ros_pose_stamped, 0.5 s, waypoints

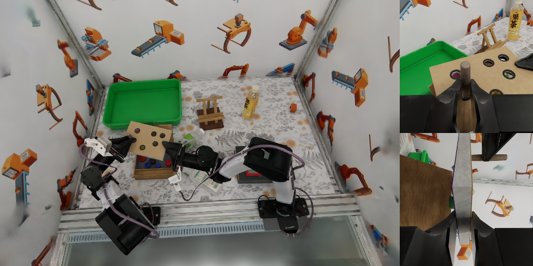R 228 164 186, 28 96 7, -16 -2 99, 17. L 240 290 239, 76 -64 14, -63 -77 -10, 11. Camera -193 27 950, 52 -1 -85, -5 -100 -2
right_pose: {position: {x: 0.2277, y: 0.1637, z: 0.1857}, orientation: {x: 0.044, y: 0.681, z: 0.714, w: 0.157}}
right_gripper: {position: 0.0168}
left_pose: {position: {x: 0.2398, y: 0.2896, z: 0.2387}, orientation: {x: 0.605, y: -0.258, z: 0.720, w: 0.222}}
left_gripper: {position: 0.0108}

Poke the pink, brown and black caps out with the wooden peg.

right_pose: {position: {x: 0.2287, y: 0.1637, z: 0.1930}, orientation: {x: 0.041, y: 0.668, z: 0.725, w: 0.163}}
right_gripper: {position: 0.0000}
left_pose: {position: {x: 0.2435, y: 0.2875, z: 0.2274}, orientation: {x: 0.600, y: -0.263, z: 0.722, w: 0.221}}
left_gripper: {position: 0.0040}
